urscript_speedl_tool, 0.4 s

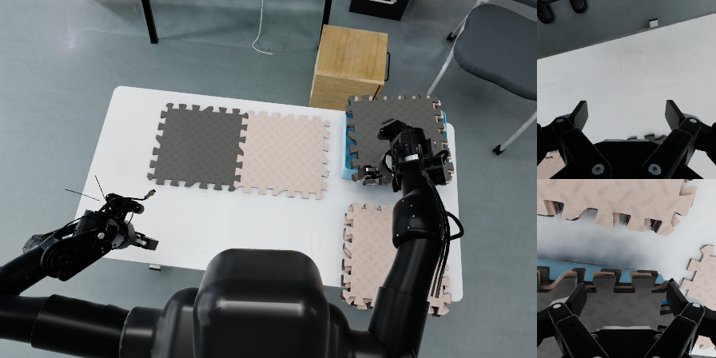R 342 1080 418, -1 100 9, -100 0 -5, 88. L -341 1092 247, 6 98 16, -94 0 35, 88. Camera 1219, 2 93 36, 100 -2 0

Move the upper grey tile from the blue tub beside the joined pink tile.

speedl(in_tool([0.003, 0.000, 0.004, 0.00, 0.01, 0.00]), a=5) # right
rq_move(0) # right
speedl(in_tool([0.000, 0.000, 0.001, 0.00, 0.00, 0.00]), a=5) # left
rq_move(0) # left
